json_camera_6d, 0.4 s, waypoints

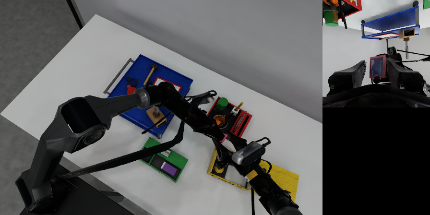R 196 96 667, -48 -69 54, -87 40 -27, 43. L 176 88 665, 78 59 22, -29 2 96, 40. Camera 835, 0 -39 -92
{"right": {"position": [0.196, 0.096, 0.667], "rotation": [0.028, 0.608, 0.794, -0.875, 0.399, -0.275], "gripper": 0.043}, "left": {"position": [0.176, 0.088, 0.665], "rotation": [-0.561, 0.806, -0.187, -0.285, 0.024, 0.958], "gripper": 0.040}}

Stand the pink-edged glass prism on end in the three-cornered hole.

{"right": {"position": [0.196, 0.094, 0.664], "rotation": [0.037, 0.594, 0.803, -0.874, 0.409, -0.262], "gripper": 0.037}, "left": {"position": [0.176, 0.088, 0.665], "rotation": [-0.560, 0.807, -0.187, -0.286, 0.023, 0.958], "gripper": 0.000}}
